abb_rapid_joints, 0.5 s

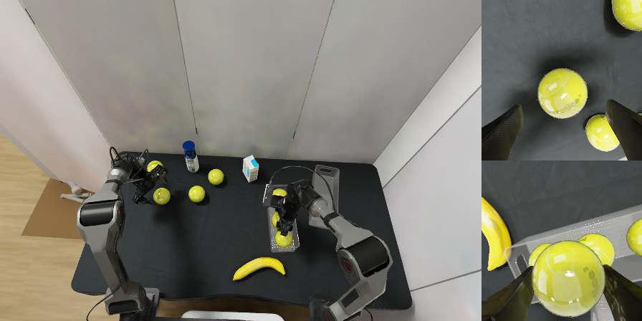R joints 26 99 -67 4 61 -54, 285 -155 120, -2 9 -100, 98 -19 -4, 64. L joints 10 116 -81 -16 58 -43, 398 326 78, 6 -23 -97, 87 -46 16, 92. Camera -91 0 1060, 55 0 -83, 4 -100 2
T_ROB_R: MoveAbsJ [25.6,98.8,-67.4,3.5,61.1,-54.3], vmax, fine, tool0;
T_ROB_R: g_MoveTo 63.7;
T_ROB_L: MoveAbsJ [10.0,116.3,-80.7,-16.3,58.1,-42.6], vmax, fine, tool0;
T_ROB_L: g_MoveTo 91.7;

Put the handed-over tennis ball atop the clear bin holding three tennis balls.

T_ROB_R: MoveAbsJ [25.0,100.3,-64.8,3.8,57.0,-55.4], vmax, fine, tool0;
T_ROB_R: g_MoveTo 48.7;
T_ROB_L: MoveAbsJ [8.9,119.9,-79.2,-17.0,53.9,-41.9], vmax, fine, tool0;
T_ROB_L: g_MoveTo 91.6;
